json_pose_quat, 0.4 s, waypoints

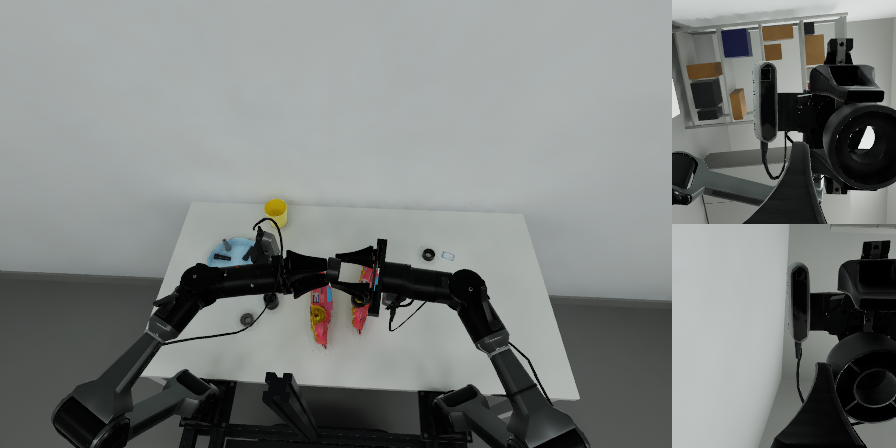R 171 -28 432, 13 99 -6, -99 12 -9, 46. L 168 7 430, 15 -99 1, -8 0 100, 65. Camera -134 -39 1023, 57 3 -82, 5 -100 -1
{"right": {"position": [0.171, -0.028, 0.432], "rotation": [0.535, -0.503, 0.525, 0.429], "gripper": 0.046}, "left": {"position": [0.168, 0.007, 0.430], "rotation": [0.707, 0.703, 0.022, 0.081], "gripper": 0.065}}

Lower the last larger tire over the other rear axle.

{"right": {"gripper": 0.036}, "left": {"position": [0.172, -0.001, 0.433], "rotation": [0.707, 0.701, 0.024, 0.084], "gripper": 0.066}}
